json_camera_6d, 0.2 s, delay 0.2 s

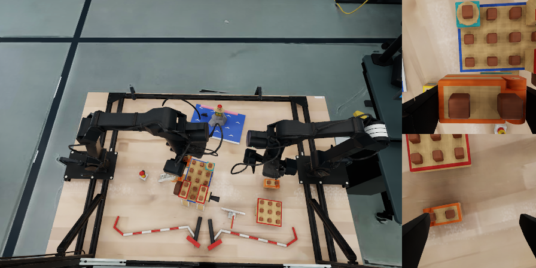R 244 151 924, -8 73 68, -96 -23 14, 79. L -50 79 851, 19 47 86, -31 86 -40, 63. Camera 1034, 0 -42 -91
{"right": {"position": [0.244, 0.151, 0.924], "rotation": [-0.255, 0.642, -0.723, -0.964, -0.230, 0.135], "gripper": 0.079}, "left": {"position": [-0.050, 0.079, 0.851], "rotation": [0.933, 0.189, -0.307, -0.308, 0.861, -0.404], "gripper": 0.063}}

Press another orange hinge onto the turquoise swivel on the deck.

{"right": {"position": [0.261, 0.144, 0.940], "rotation": [-0.195, 0.634, -0.748, -0.979, -0.171, 0.110], "gripper": 0.079}, "left": {"position": [-0.038, 0.072, 0.855], "rotation": [0.930, 0.164, -0.328, -0.294, 0.869, -0.398], "gripper": 0.023}}
